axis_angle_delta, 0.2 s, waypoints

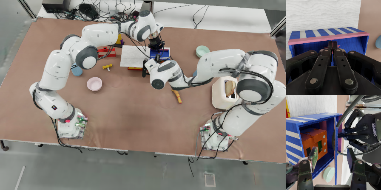R 401 -64 247, 84 0 -54, 54 1 84, 50. L 535 -81 188, 1 -34 -94, 3 -94 34, 0. Camera -292 -4 1190, 40 2 -92, 8 -100 2

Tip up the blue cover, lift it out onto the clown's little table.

right position: 1.2 0.4 -0.3; rotation: 0.31 -0.30 0.90 1.7; gripper: 5.0
left position: 0.0 0.0 0.0; gripper: 0.0
